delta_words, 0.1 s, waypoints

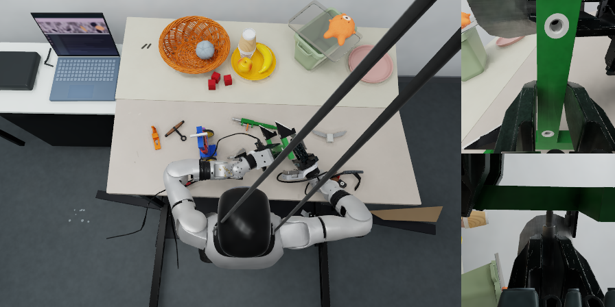R 210 868 323, -53 -40 75, 20 -92 -34, 9. L 169 917 319, 87 15 47, 39 37 -84, 20. Camera 1046, 1 95 31, 100 -1 0

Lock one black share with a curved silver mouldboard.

R left 3 down 1 near 2 tipnear 1 ccw 1 close 9 L right 0 tipnear 1 close 20
